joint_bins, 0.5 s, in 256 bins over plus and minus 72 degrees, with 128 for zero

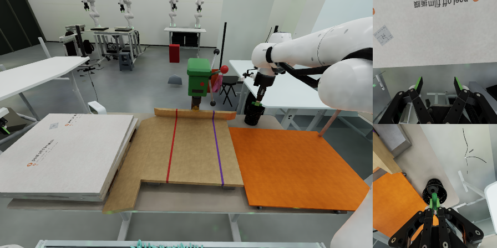R joints 6 29 -9 -81 4 108 -64, 696 -414 133, 0 0 -100, 90 -44 0, 14. L joints -40 4 84 -124 -9 121 144, 391 754 103, 0 -10 -99, -100 4 0, 82. Camera -72 8 576, 79 -3 -62, -1 -100 3

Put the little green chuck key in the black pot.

128 130 128 122 128 135 128 1 128 128 128 128 128 128 128 255
